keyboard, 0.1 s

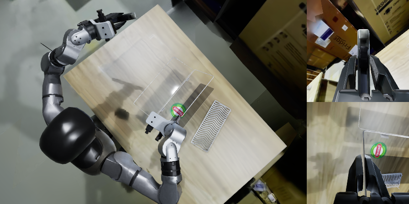R 44 876 46, -16 96 24, 53 -12 84, 2. L -101 682 390, 79 27 55, 28 64 -71, 21. Camera 1027, 0 99 16, 100 0 0

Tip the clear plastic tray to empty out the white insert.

R> a10 f4 w8 i1 j1 x2 L> x21
